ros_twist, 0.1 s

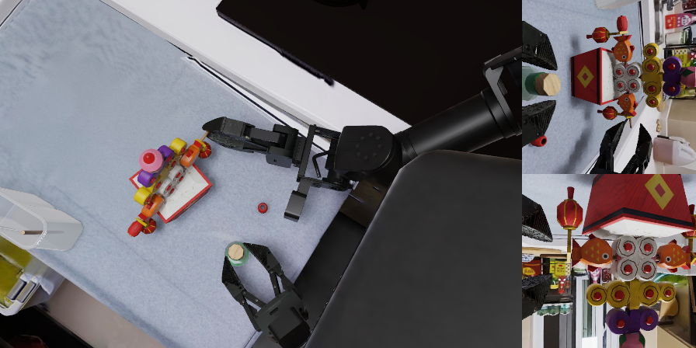R 406 -145 123, 95 33 -3, 3 1 100, 39. L 237 12 86, 88 -32 -35, -34 -94 0, 38. Camera 176 27 926, 12 -19 -97, -84 -55 0

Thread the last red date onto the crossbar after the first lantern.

right_twist: {linear: {x: 0.000, y: 0.000, z: 0.000}, angular: {x: 0.00, y: 0.00, z: 0.00}}
right_gripper: {position: 0.042}
left_twist: {linear: {x: 0.000, y: 0.000, z: 0.000}, angular: {x: 0.00, y: 0.00, z: 0.00}}
left_gripper: {position: 0.039}
